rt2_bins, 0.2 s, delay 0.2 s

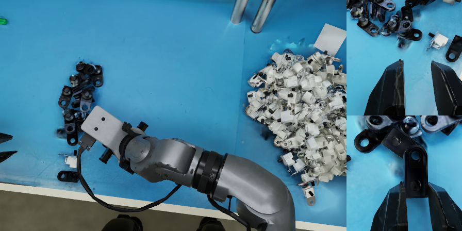R 275 131 23, 28 57 -77, 91 -42 1, 18. L 218 279 107, 38 -66 -65, -86 -51 1, 21. Camera 173 -9 837, 18 3 -98, 15 -99 0

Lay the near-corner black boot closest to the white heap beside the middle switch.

0 107 111 128 128 128 148 255 128 128 128 128 128 128 186
